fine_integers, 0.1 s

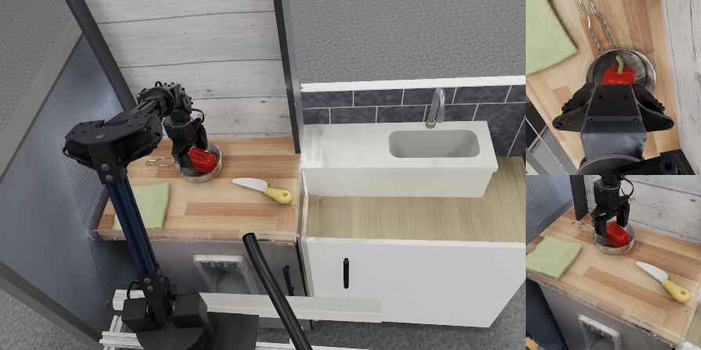R 344 56 55, -2 0 -100, 96 -28 -2, 52. Camera -195 -254 715, 58 20 -79, 13 -98 -15
34415,5633,5502,-24994,-18774,289,5235

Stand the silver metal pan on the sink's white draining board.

34825,8387,6863,-23687,-20574,31,5326
